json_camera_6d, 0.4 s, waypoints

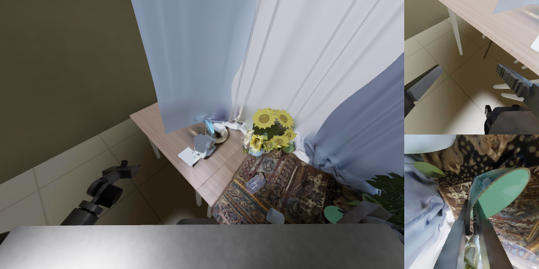R 653 356 643, 27 22 94, -74 67 5, 4. L -428 190 838, -1 -8 100, 100 -3 0, 78. Base. Camera 870, 0 -66 -75
{"right": {"position": [0.653, 0.356, 0.643], "rotation": [0.616, 0.711, -0.340, -0.742, 0.668, 0.054], "gripper": 0.004}, "left": {"position": [-0.428, 0.190, 0.838], "rotation": [-0.034, -0.996, -0.080, 0.999, -0.035, 0.002], "gripper": 0.078}, "base": [0.000, 0.000, 0.000]}

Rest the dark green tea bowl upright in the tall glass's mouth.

{"right": {"position": [0.643, 0.313, 0.654], "rotation": [0.108, 0.975, -0.196, -0.979, 0.139, 0.148], "gripper": 0.000}, "left": {"position": [-0.428, 0.190, 0.839], "rotation": [-0.033, -0.996, -0.078, 0.999, -0.033, 0.003], "gripper": 0.077}, "base": [0.000, 0.000, -0.001]}
